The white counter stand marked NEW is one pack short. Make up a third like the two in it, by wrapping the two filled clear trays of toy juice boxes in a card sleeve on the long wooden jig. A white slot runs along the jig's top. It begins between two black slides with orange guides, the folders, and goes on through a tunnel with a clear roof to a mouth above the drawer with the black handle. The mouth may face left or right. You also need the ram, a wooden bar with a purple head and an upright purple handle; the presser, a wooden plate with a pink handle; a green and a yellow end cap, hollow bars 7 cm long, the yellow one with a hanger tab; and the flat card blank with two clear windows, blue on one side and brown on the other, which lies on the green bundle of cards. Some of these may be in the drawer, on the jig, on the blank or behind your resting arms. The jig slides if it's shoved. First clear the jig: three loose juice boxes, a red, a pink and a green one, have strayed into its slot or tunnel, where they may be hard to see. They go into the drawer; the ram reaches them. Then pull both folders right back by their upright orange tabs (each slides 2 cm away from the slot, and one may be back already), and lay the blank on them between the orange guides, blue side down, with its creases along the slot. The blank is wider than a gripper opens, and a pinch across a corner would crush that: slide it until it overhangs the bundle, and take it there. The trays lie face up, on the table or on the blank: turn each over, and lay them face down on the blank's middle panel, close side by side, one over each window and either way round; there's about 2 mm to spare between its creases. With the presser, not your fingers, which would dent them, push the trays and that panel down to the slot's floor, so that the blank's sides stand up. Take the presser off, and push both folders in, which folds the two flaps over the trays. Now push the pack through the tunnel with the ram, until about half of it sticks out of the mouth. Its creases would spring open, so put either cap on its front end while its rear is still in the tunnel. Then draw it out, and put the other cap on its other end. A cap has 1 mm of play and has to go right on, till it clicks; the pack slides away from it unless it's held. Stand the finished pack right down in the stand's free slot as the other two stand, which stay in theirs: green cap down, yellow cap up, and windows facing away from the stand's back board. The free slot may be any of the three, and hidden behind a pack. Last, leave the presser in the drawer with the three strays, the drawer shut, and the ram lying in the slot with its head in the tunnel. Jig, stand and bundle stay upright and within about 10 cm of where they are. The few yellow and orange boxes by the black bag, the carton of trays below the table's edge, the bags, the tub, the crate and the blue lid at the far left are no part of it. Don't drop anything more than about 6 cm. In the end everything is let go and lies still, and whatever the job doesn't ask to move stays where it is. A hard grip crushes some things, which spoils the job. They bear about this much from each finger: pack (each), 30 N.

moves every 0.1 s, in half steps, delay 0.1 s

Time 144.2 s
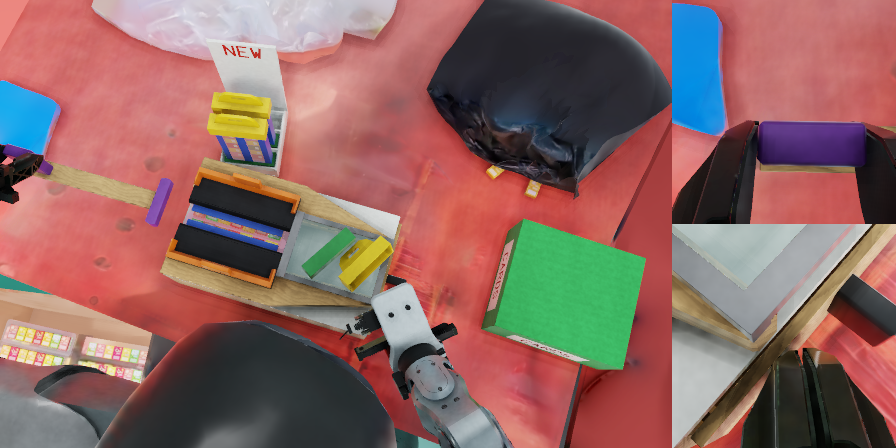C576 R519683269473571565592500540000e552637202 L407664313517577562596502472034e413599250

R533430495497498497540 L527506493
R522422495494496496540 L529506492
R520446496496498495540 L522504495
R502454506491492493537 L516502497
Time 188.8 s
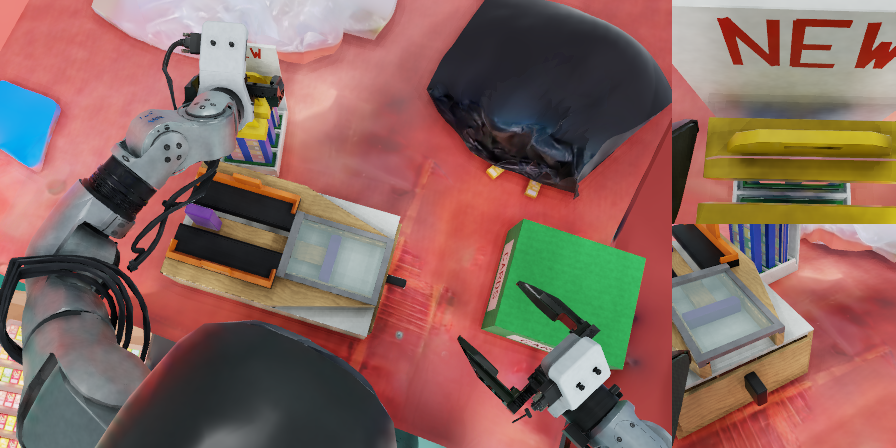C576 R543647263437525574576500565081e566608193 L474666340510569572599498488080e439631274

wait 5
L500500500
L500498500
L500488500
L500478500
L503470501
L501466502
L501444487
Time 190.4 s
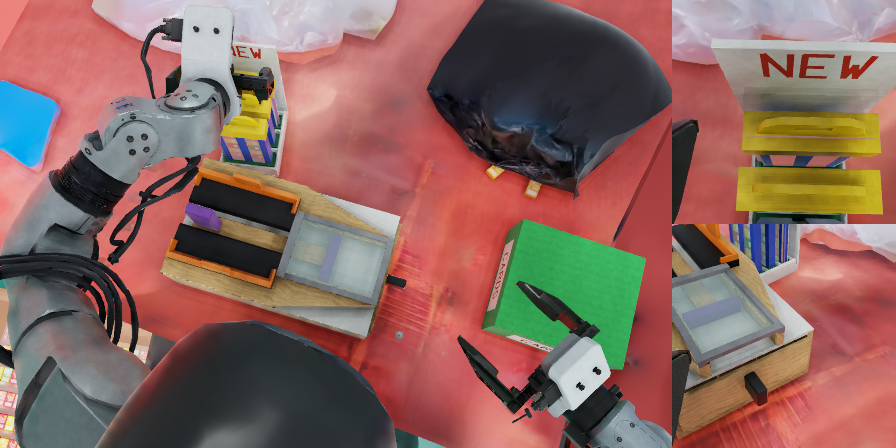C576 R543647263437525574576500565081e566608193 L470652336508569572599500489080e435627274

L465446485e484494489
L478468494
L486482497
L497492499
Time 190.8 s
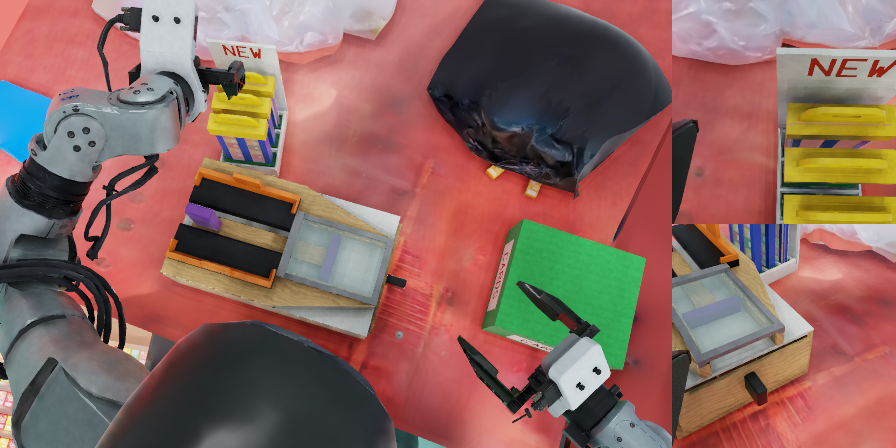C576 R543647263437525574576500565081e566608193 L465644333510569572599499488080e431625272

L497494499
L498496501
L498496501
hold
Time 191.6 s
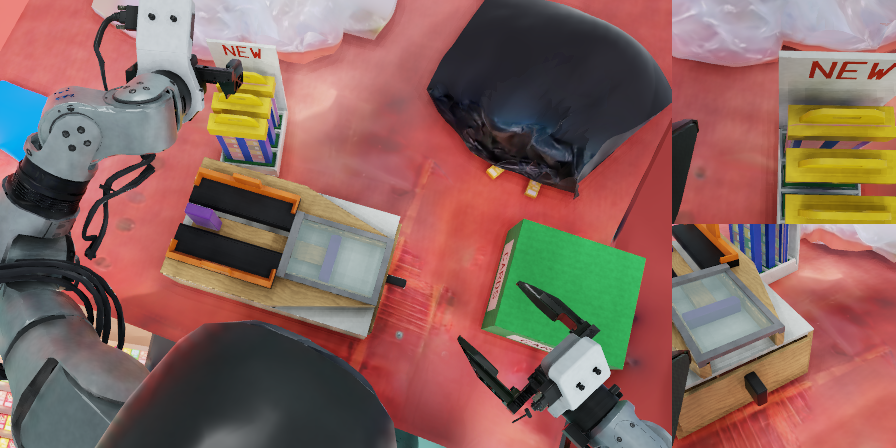C576 R543647263437525574576500565081e566608193 L465644333510568572599498488080e431625272

hold
hold
hold
hold
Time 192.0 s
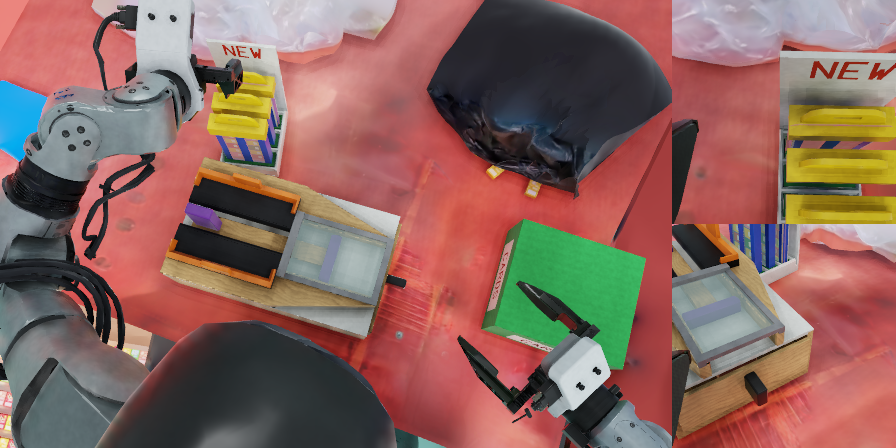C576 R543647263437525574576500565081e566608193 L465644333510568572599498488080e431625272

hold
hold
hold
hold
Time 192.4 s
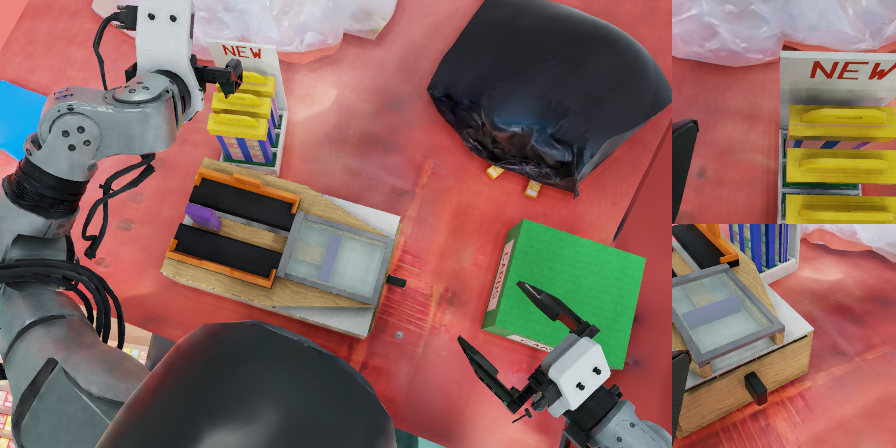C576 R543647263437525574576500565081e566608193 L465644333510568572599498488080e431625272

hold
hold
hold
hold
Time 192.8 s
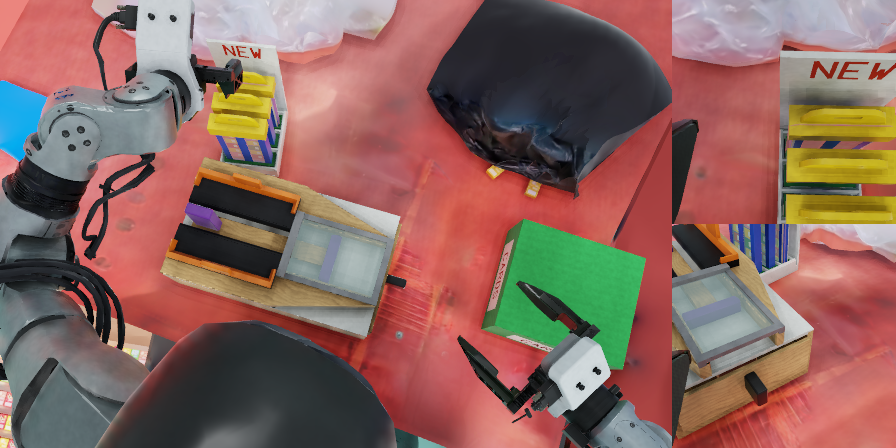C576 R543647263437525574576500565081e566608193 L465644333510568572599498488080e431625272

done
